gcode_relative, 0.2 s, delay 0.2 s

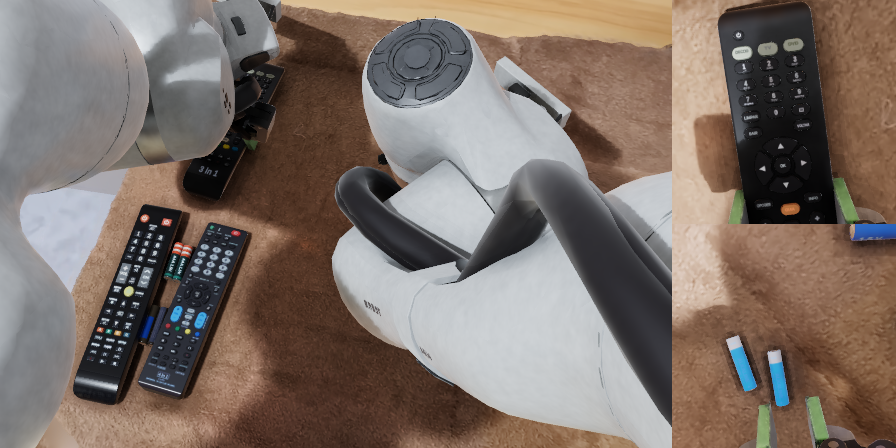R 569 -25 63, 27 -16 -95, -50 -87 1, 23. L 642 260 17, 26 -3 -97, -10 -99 1, 51. Camera 152 -5 750, 48 13 -87, 27 -96 0

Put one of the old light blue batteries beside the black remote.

T1 G91 G1 X3.8 Y-2.3 Z-13.4 A0.0 B-0.1 C0.4 S22.9
T2 G91 G1 X-0.1 Y-0.6 Z2.8 A0.0 B0.0 C0.0 S70.3
